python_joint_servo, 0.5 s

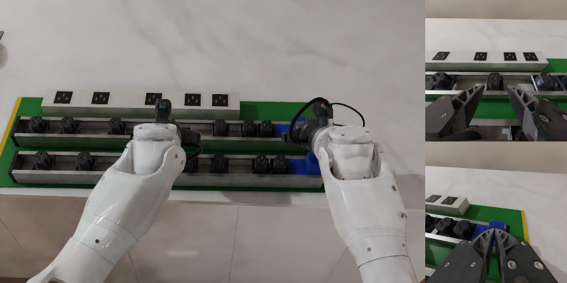R joints -57 -69 76 -72 24 44 3, 656 -234 89, 79 13 -60, 15 -99 -1, 0. L joints 50 -82 -57 -73 -50 45 40, 640 74 82, 75 -2 -66, -3 -100 0, 41. Camera -4 -1 884, 61 -2 -79, -2 -100 2
right.servo_j([-1.003, -1.203, 1.330, -1.264, 0.418, 0.762, 0.047])
right.gripper.move(0.000)
left.servo_j([0.868, -1.427, -0.993, -1.267, -0.872, 0.782, 0.700])
left.gripper.move(0.041)

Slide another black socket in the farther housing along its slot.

right.servo_j([-1.017, -1.203, 1.321, -1.247, 0.419, 0.781, 0.044])
left.servo_j([0.766, -1.496, -0.935, -1.013, -0.828, 0.670, 0.609])
left.gripper.move(0.040)
